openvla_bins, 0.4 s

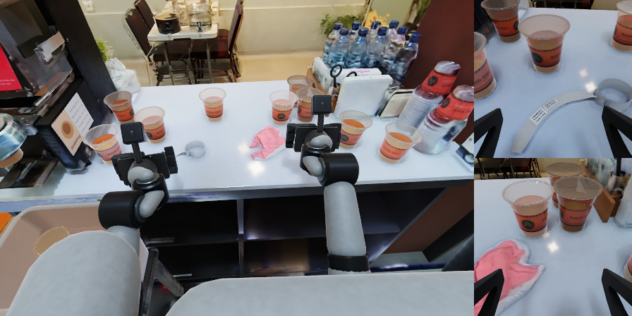R 199 -83 661, 3 -44 90, 100 0 -3, 89. L -225 -11 607, -19 -41 89, 98 -16 13, 89. Base. Camera 530, -2 -70 -72

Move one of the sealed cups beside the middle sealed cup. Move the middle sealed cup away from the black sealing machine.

128 128 128 128 128 128 253 128 128 128 128 128 128 253 144 133 128
